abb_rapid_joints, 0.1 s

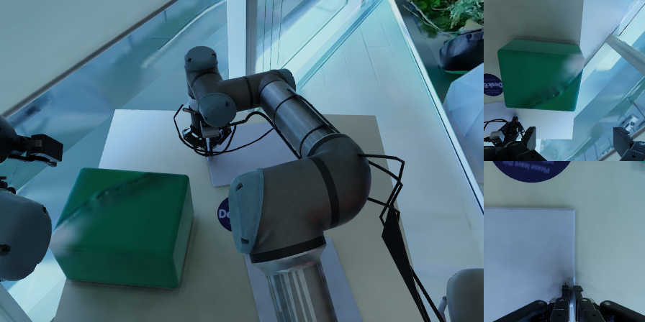R joints 107 -33 49 -106 -90 7, 757 87 28, 0 0 -100, -17 99 0, 8. L joints 72 -126 111 -102 -81 -15, 377 344 425, 48 1 -88, 1 100 2, 88. Camera -120 13 975, 66 -1 -75, -2 -100 0
T_ROB_R: MoveAbsJ [106.8,-33.5,49.4,-105.7,-90.2,7.2], vmax, fine, tool0;
T_ROB_R: g_MoveTo 8.1;
T_ROB_L: MoveAbsJ [71.9,-126.0,110.9,-102.3,-80.8,-14.5], vmax, fine, tool0;
T_ROB_L: g_MoveTo 87.6;

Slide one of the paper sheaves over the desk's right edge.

T_ROB_R: MoveAbsJ [100.1,-37.8,57.8,-109.8,-90.2,6.9], vmax, fine, tool0;
T_ROB_R: g_MoveTo 0.0;
